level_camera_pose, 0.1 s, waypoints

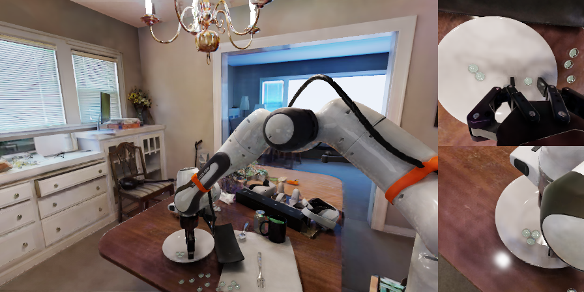R -115 593 751, 2 100 -8, 20 -8 -98, 50. Camera 621, 0 20 98, 100 0 0
R471648438502600492520492402050

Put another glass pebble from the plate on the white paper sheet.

R472649438502600493520492402050
